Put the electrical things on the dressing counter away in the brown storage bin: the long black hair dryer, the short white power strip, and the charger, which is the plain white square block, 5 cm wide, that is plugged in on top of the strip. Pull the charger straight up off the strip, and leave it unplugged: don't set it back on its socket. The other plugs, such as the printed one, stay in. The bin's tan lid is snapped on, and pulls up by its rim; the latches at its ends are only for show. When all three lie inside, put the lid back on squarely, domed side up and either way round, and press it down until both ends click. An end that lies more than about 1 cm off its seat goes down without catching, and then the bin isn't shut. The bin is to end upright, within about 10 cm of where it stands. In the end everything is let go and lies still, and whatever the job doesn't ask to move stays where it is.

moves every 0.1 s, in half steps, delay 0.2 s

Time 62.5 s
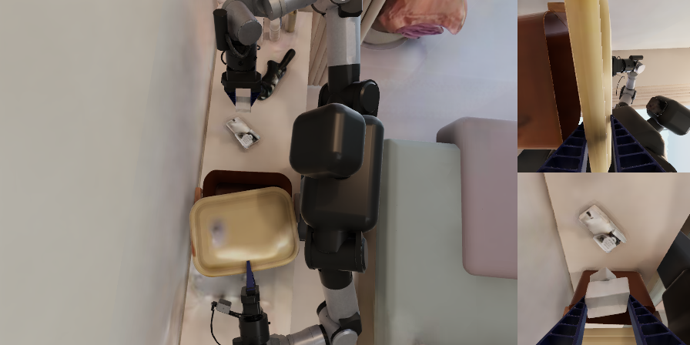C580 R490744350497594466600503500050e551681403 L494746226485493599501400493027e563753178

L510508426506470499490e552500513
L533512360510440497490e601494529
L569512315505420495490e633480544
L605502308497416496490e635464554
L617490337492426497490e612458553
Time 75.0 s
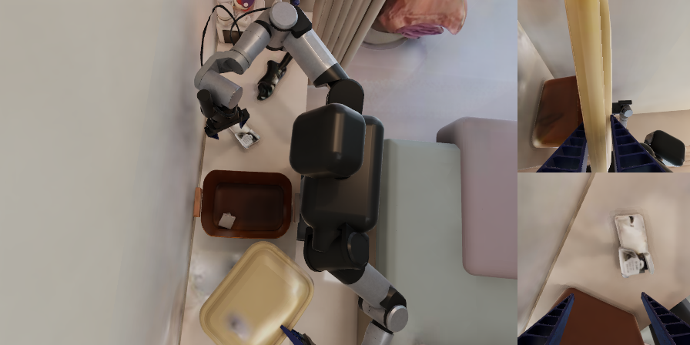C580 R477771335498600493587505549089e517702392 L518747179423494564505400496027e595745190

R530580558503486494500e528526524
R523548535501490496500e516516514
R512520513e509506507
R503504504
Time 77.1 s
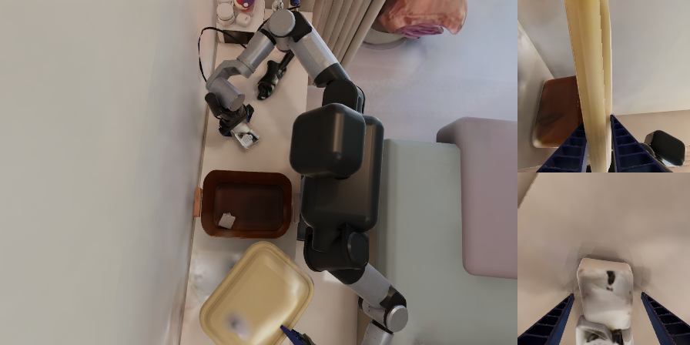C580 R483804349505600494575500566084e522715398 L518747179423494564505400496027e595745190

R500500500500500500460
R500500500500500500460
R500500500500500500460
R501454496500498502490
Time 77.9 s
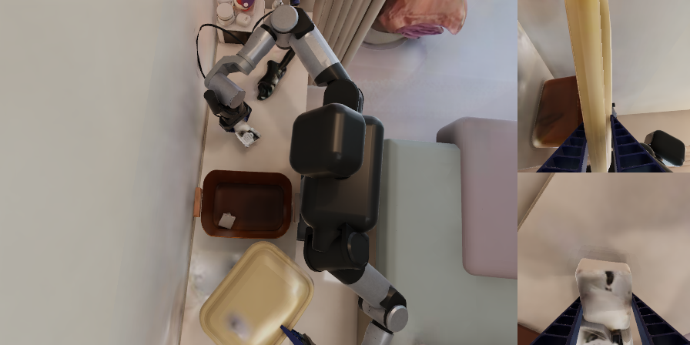C580 R484793348506600495573499568060e522710397 L518747179423494564505400496027e595745190

R503400435497462505490
R503402433497462505490
R503402433497462505490
R503402433496462503490
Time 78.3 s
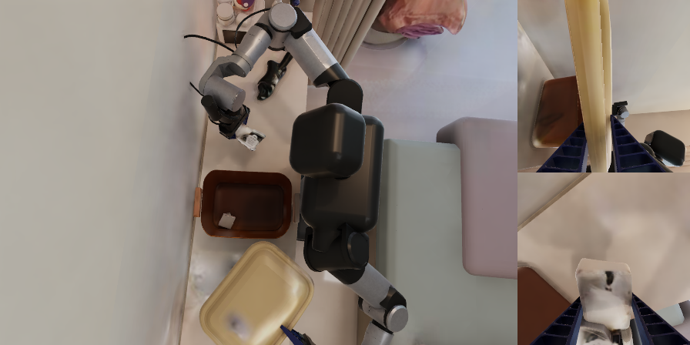C580 R485773335506600495554502584060e517703391 L518747179423494564505400496027e595745190

R503402433496464503490e474438443
R503402433497464505490e482430440
R501402435497464505490
R501442462498480502490
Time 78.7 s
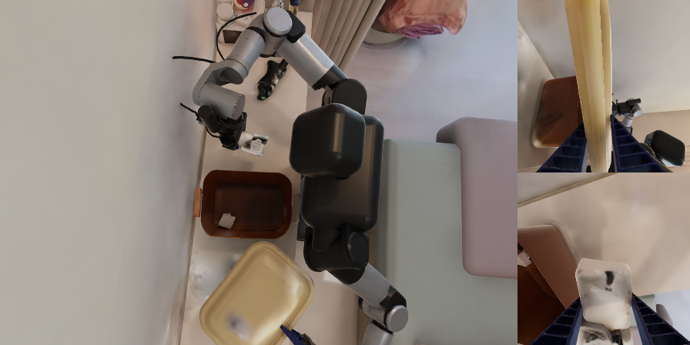C580 R487753322507600493529505596060e510694382 L518747179423494564505400496027e595745190

R496478486
hold
hold
hold
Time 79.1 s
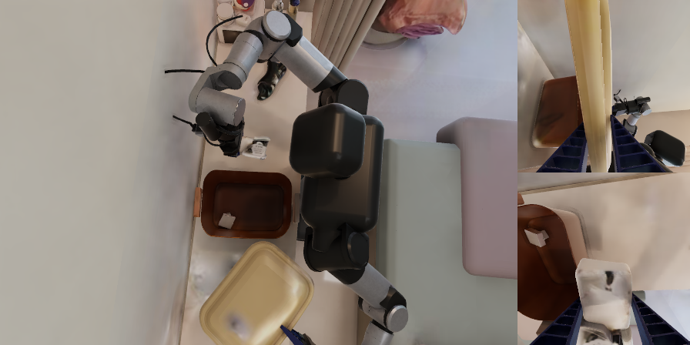C580 R487744315506600493517506598060e508688374 L518747179423494564505400496027e595745190

hold
R500504484500498500490e494500489
R502516443498494498490e478504461
R510532394496490499490e464512426
R522544366495488497490e458516403
R534548362495486495490e465518396
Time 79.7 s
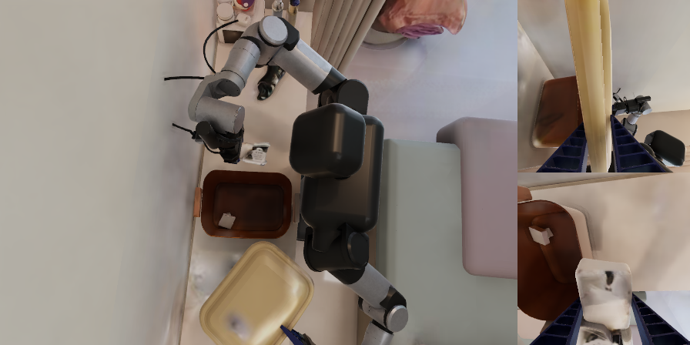C580 R488746307507599492514507599060e505688368 L518747179423494564505400496027e595745190

R537542384497488496490e477516406
R528528425498492498490e487512437
R512510468e496504474
R499502494
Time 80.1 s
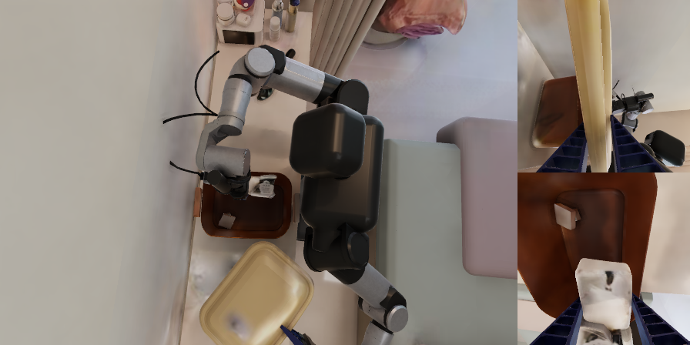C580 R494755282510599491505509599060e499692351 L518747179423494564505400496027e595745190

hold
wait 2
R495528493500502500490e495512495
R489598479500506500490e488544486
R496678470502508500490e481582476
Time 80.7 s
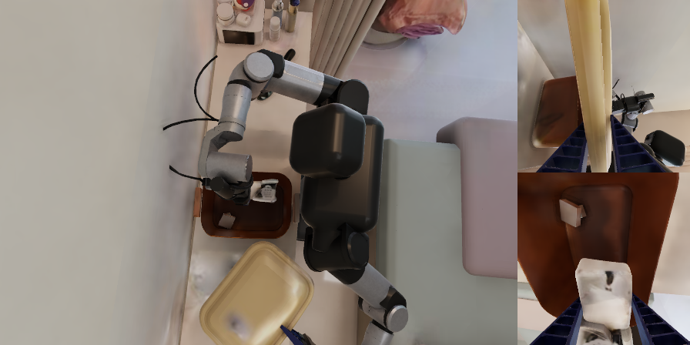C580 R494756280510599490505509599060e498694348 L518747179423494564505400496027e595745190

R518716471502502498490e482602472
R541696476497496496490e491596475
R543630486497496496490e498566484
R526554496e499530494
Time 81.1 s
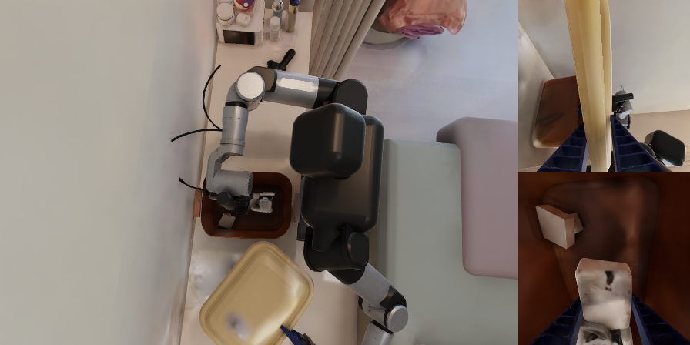C580 R494790273508599489508510599060e496707343 L518747179423494564505400496027e595745190

R508510497
hold
hold
hold
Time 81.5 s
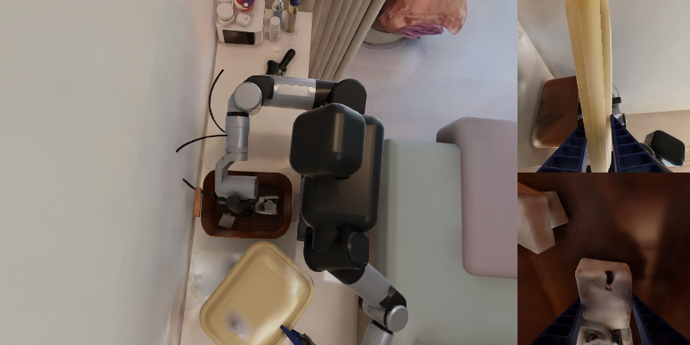C580 R498802272510599489507511599060e495714342 L518747179423494564505400496027e595745190

R502500500500500500517
R502500500500498500517
R502500500500498500514
hold
hold
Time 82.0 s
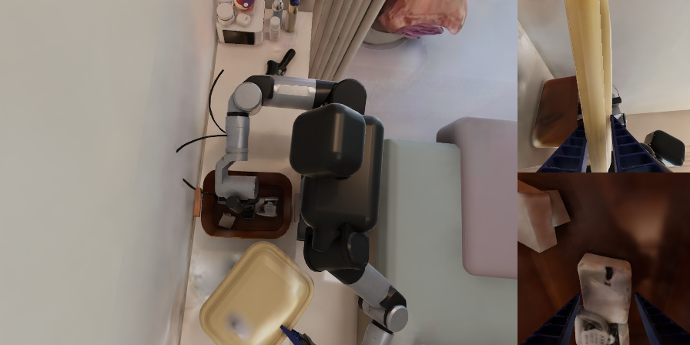C580 R498801272510599488507511599074e495714342 L518747179423494564505400496027e595745190

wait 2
R500456500
R500410500
R493384495
R495386497
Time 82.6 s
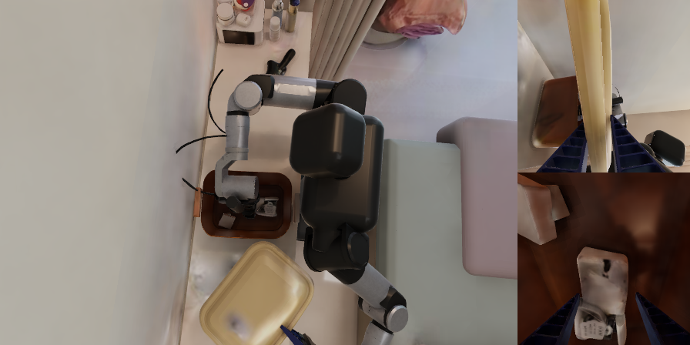C580 R499796272511599489506510599075e495711342 L518747179423494564505400496027e595745190

R494386501
R492384503498504502500
R487388520501516504529
R485394534503524506529
